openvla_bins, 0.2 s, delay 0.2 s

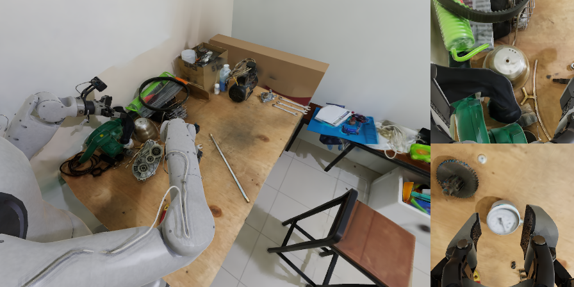R -100 65 803, 8 39 92, 98 12 -14, 47. L -443 -161 814, 57 -13 81, 73 54 -43, 121. Camera 770, 0 -61 -79

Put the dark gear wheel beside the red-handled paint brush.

122 126 132 129 128 130 105 128 128 128 128 128 128 255
